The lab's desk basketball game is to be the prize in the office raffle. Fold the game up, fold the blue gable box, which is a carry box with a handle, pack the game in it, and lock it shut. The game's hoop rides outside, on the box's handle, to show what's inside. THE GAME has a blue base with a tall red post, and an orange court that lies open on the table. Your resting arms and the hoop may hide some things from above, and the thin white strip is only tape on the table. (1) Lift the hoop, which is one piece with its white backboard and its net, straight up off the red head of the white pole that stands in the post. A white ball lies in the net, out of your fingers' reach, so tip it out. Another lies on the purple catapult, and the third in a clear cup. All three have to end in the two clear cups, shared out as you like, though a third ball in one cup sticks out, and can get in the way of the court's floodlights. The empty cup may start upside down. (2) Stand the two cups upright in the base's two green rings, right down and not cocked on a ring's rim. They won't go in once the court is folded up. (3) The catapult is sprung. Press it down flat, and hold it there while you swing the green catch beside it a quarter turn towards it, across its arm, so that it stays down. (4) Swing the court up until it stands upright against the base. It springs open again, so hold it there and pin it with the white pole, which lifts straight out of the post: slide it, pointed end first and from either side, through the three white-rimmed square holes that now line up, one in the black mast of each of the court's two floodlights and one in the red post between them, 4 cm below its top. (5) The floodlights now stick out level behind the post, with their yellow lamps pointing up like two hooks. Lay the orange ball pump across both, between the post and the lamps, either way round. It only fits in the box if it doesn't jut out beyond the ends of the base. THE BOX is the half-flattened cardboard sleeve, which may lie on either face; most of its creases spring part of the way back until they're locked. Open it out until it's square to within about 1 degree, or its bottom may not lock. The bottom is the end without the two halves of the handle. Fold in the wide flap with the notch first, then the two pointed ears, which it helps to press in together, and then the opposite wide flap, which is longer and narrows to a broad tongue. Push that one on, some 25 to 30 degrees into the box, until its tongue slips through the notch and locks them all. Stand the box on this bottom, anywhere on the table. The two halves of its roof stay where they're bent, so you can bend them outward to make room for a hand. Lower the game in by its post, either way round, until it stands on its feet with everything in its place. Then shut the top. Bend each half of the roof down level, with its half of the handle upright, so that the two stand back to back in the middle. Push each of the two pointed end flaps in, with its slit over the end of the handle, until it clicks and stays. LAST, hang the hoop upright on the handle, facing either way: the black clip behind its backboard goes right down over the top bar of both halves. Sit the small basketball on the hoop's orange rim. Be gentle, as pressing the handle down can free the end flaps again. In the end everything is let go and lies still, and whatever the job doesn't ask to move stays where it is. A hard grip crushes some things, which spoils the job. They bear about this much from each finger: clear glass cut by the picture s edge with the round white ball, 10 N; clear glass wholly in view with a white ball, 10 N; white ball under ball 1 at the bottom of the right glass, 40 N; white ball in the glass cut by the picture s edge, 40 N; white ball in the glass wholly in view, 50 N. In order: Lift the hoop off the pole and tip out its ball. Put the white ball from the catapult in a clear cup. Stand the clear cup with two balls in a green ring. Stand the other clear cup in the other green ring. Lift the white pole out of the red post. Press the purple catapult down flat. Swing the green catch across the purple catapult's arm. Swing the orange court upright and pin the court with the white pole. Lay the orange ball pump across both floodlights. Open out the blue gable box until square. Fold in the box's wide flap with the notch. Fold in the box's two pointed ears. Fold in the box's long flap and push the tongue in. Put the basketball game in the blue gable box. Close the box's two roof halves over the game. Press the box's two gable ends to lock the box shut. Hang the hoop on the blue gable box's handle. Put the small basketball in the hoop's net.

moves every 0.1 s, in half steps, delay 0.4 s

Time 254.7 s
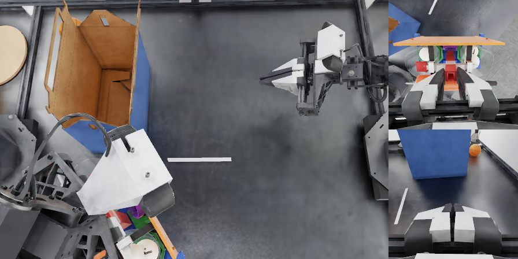C573 R526666329409540513486499401000 L463615257509599509549503413020

L461424529496538494490
L459426529496540494490
L459428529497540495490
L472448520496524494490
L485468514496510494490
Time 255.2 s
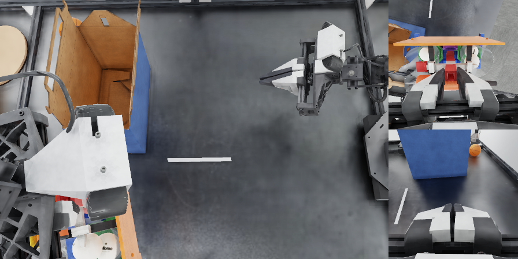C573 R526666329409540513486499401000 L457603261511599504520502402020

L491482508497502495490
L494486506
L494486504
L494486504
L497488503
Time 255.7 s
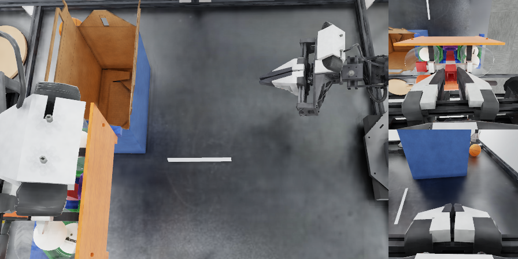C573 R526666329409540513486499401000 L451594265511599501500501400020

L497492503
L499496502
hold
hold
hold
